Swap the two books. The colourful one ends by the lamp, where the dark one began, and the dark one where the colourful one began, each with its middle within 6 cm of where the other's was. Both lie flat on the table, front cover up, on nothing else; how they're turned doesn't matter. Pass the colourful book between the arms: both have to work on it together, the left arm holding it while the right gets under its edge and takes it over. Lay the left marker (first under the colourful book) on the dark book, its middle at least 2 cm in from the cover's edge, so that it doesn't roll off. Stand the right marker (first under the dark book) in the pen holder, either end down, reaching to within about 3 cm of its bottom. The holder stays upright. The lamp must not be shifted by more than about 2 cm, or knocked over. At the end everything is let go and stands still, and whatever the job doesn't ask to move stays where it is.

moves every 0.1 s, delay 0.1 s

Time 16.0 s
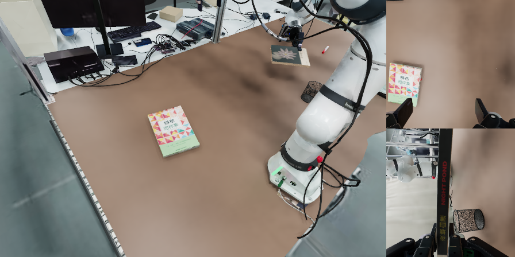C549 R669644540484521404504598520017e763553569 L524574473504600501582496557087e598519381

R467505489500521500490
R467506491500520500490
R466506491501520500490
R465506492501520500490
R467507492501519500490
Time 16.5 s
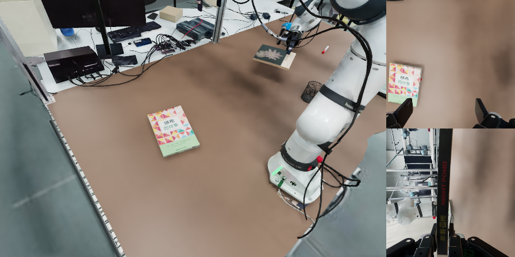C549 R650648534451521415511598517017e763549564 L524574473504600501582496557087e598519381

R467506492502517500490
R475505496502512500490
R475505495502507499490
R470506496501504499490
R465509494501504499490
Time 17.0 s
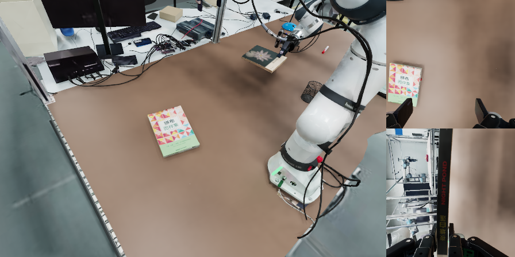C549 R636651530437523426515597517017e759550559 L524574473504600501582496557087e598519381

R466511490502502499490
R468512491
R469511493502501498490
R471516491
R472517489502501498490
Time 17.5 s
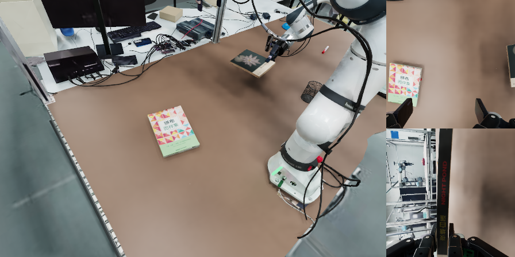C549 R620657523436526428518597519017e751562556 L524574473504600501582496557087e598519381

R473517489
R476517491502501499490
R479516492
R482515493502501499490
R484513493
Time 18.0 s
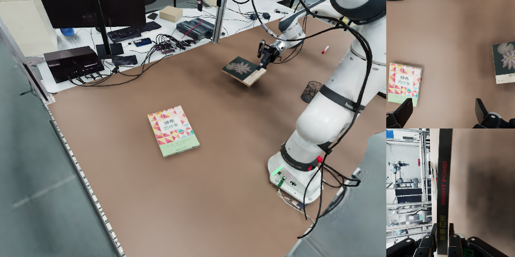C549 R610665516436528428519596521017e744573552 L524574473504600501582496557087e598519381

R487511496502501499490
R489510499
R494513502
R496514503501500499490
R498511504503500498514
